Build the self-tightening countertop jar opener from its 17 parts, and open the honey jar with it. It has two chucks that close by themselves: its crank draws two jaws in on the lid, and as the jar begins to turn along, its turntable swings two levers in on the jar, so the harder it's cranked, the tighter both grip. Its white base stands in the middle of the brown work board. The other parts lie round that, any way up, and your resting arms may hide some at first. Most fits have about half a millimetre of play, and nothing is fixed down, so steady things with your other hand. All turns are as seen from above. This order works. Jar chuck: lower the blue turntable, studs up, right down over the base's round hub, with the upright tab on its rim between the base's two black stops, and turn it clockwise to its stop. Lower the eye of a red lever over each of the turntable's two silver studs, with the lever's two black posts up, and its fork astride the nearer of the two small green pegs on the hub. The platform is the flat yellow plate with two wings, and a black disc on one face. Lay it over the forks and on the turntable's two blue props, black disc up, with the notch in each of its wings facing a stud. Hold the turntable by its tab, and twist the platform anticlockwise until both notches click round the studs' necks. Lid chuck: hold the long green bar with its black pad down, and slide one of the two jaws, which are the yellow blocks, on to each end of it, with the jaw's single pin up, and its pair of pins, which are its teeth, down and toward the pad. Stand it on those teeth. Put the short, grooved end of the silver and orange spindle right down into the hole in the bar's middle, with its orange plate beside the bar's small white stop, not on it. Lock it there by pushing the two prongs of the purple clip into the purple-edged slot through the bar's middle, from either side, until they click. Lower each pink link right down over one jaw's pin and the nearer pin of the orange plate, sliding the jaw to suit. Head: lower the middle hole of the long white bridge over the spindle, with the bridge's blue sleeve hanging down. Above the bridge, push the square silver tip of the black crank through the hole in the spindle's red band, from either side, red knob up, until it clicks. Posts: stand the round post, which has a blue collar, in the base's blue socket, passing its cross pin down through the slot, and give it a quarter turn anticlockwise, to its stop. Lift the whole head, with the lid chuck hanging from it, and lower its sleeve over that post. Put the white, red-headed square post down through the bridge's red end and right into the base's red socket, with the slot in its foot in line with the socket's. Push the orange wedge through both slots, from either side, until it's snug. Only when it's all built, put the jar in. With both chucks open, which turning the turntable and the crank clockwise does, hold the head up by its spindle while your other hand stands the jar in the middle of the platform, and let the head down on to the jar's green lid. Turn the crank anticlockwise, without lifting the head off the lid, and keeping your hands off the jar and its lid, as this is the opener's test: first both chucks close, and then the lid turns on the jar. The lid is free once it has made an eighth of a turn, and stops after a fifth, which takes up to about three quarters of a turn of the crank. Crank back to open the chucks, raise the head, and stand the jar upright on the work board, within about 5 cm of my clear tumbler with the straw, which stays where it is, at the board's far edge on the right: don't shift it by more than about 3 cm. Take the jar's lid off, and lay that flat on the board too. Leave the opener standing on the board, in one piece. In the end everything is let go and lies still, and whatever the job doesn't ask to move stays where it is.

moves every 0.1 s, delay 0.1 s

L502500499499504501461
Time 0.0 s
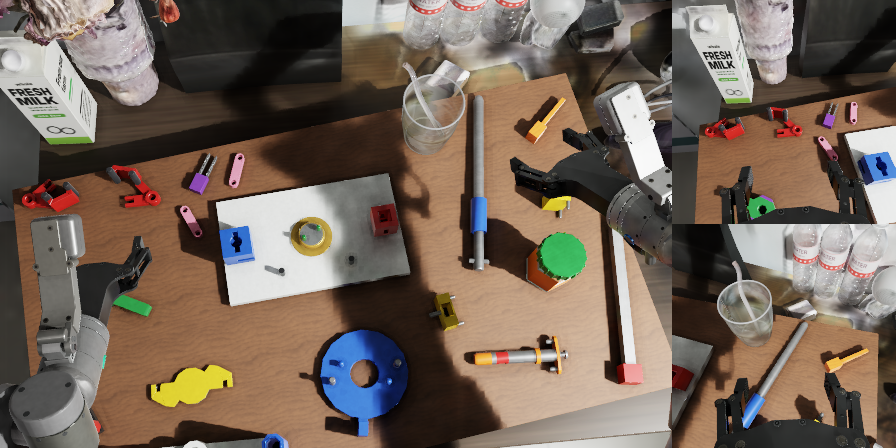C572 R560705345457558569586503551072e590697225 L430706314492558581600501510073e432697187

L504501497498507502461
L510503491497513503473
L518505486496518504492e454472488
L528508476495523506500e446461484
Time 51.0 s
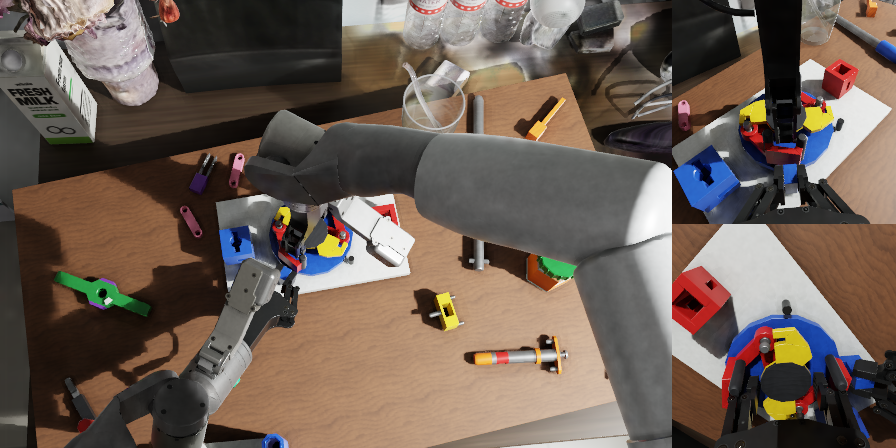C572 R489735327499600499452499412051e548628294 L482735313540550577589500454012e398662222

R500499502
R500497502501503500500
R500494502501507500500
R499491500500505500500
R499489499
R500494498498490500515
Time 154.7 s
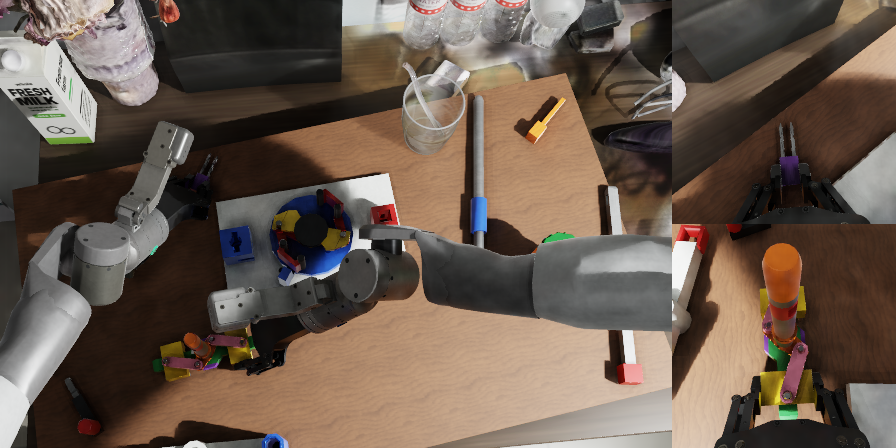C572 R465741288431570481475502597045e581658288 L449743348527570566593499463017e405661236

L498502499499500501492
L499502499
L499502499
L499502499
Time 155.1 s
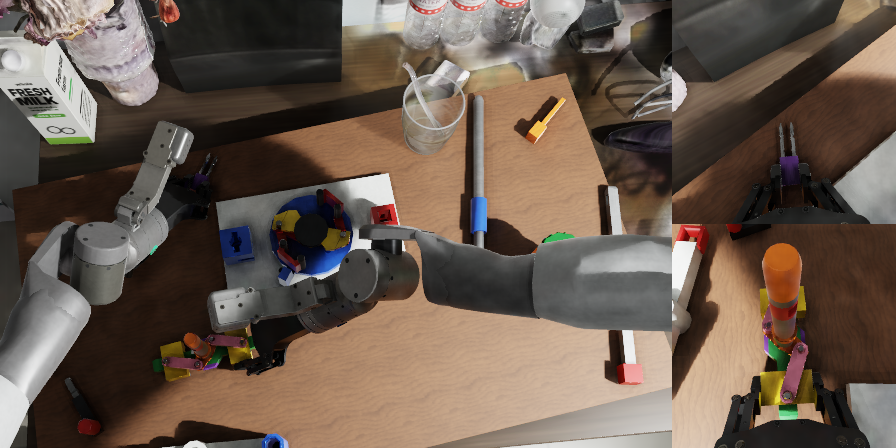C572 R465741288431570481475502597045e581658288 L449743348526571566593500463017e405661236

L499502499
L500502499
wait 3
L500493499
L500484499
L501469495501508500490
L504457491501516500490
L504450478501524501490
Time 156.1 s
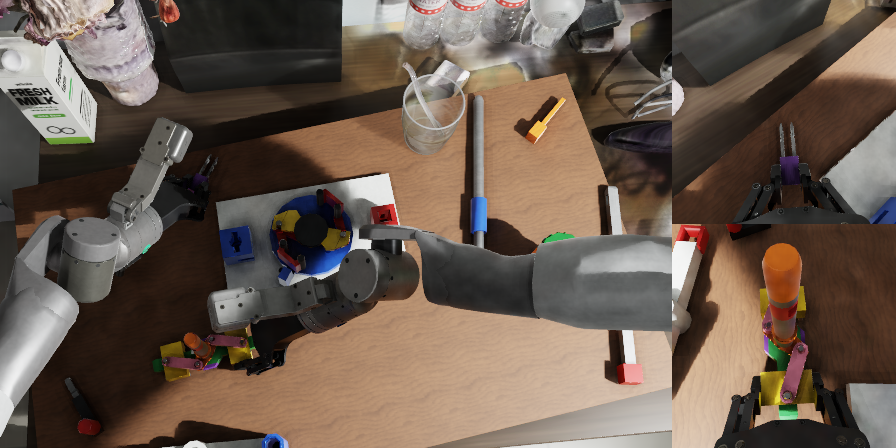C572 R465741288431570481475502597045e581658288 L449736345531572562590500456017e402657235

L507446466501531501490
L506447459500532501490
L507448458500532501490
L508451457501532501490e490479488
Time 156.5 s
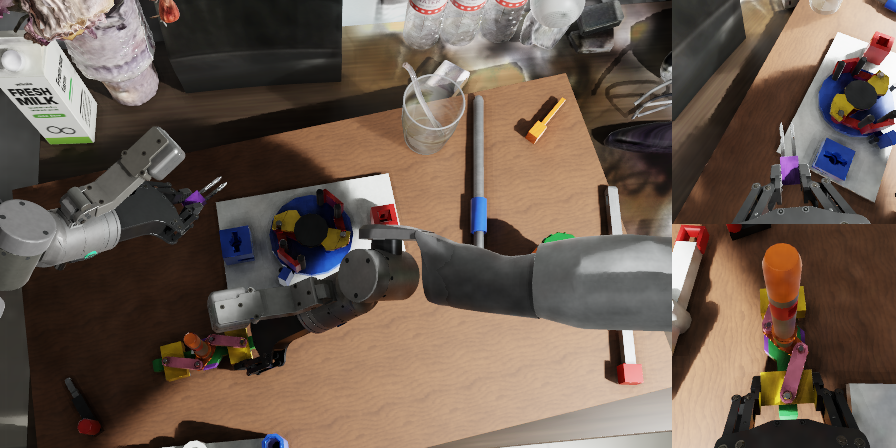C572 R465741288431570481475502597045e581658288 L453717329554573542562499421017e394644229

L508454458501532501490e493484492
L508459463501532501490
L507463468501532501490
L484484472503513493490
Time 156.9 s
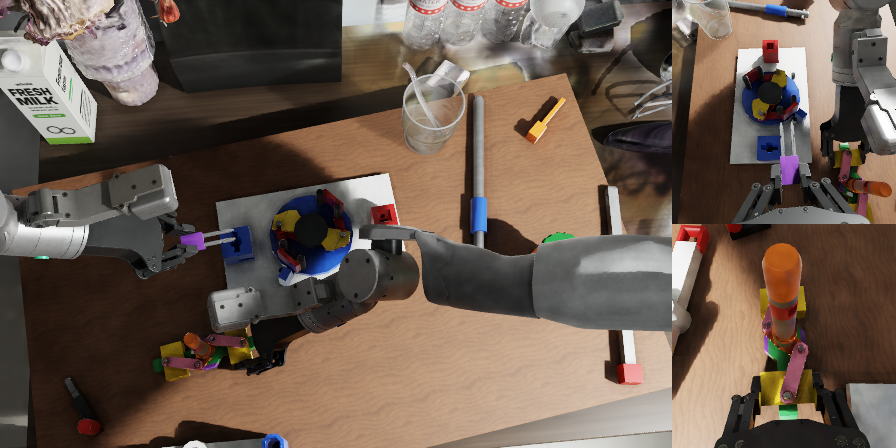C572 R465741288431570481475502597045e581658288 L457701311566574511518499402017e391637225

L463503473504495484490
L448521462501483483490
L452524457501479483490
L462527454499475484490
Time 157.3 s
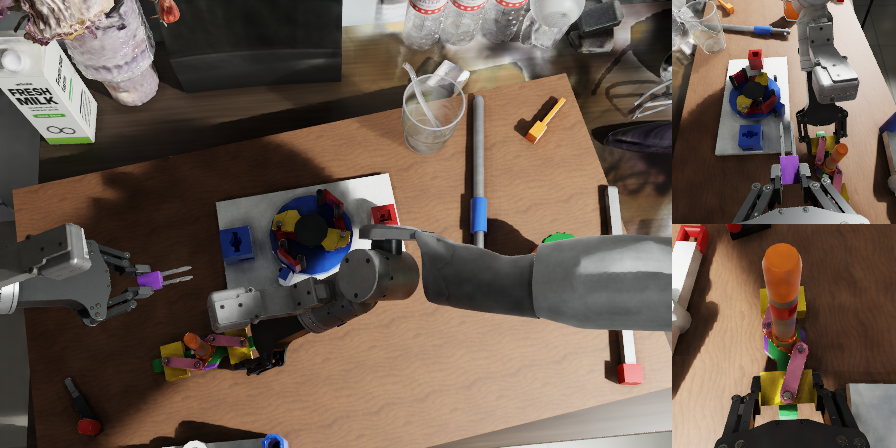C572 R465741288431570481475502597045e581658288 L443702298578558522526501403018e387637208

L470531454497472486490
L486530456496471489490
L496529459494470492490
L511526463493470494490
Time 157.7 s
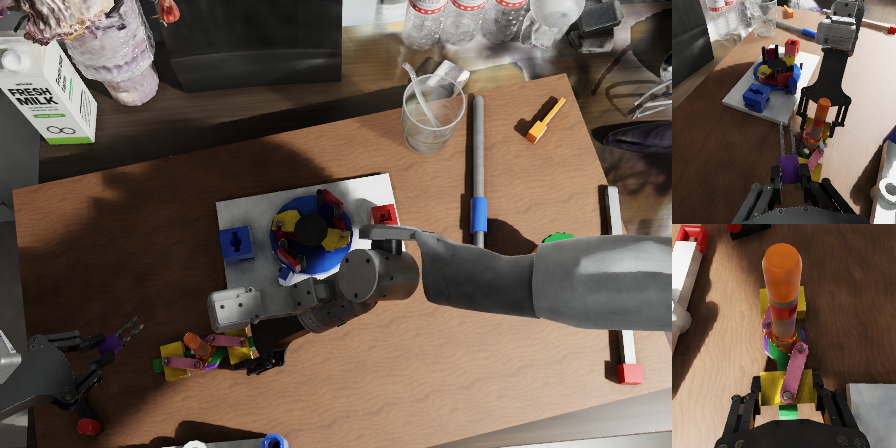C572 R465741288431570481475502597045e581658288 L432713284574545550559493420018e387633186

L518525467492469496490
L529523471491470498490
L534522475491471500490
L543520479490472502490
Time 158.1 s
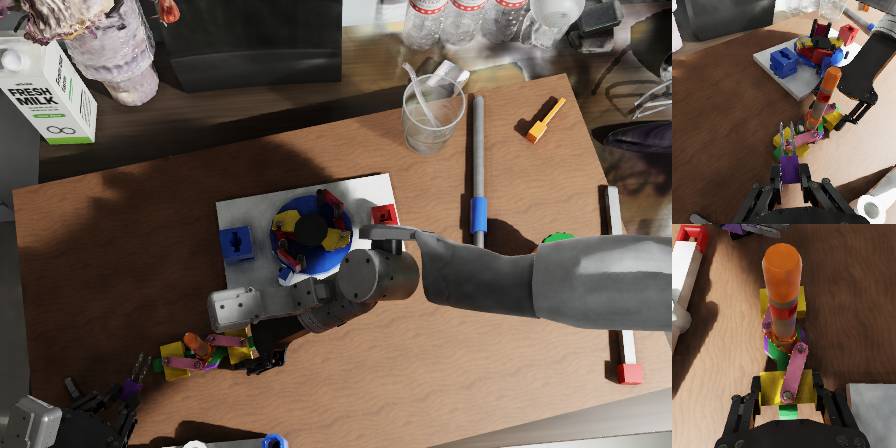C572 R465741288431570481475502597045e581658288 L437725271540551576591485462018e389629178

L548520483489472504490
L552520489488472506490
L554521491486471508490e520597574
L546516495488477507490e528588560
